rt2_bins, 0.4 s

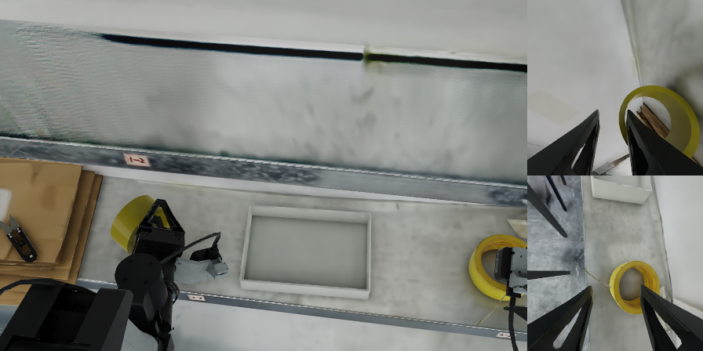R 335 -278 76, 27 49 -83, 96 -9 26, 63. L 399 251 95, 97 16 -19, -24 35 -90, 38. Camera -5 10 899, 52 9 -85, 10 -99 -5

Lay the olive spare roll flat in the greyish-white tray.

0 128 128 128 128 128 128 89 132 132 126 127 129 129 156
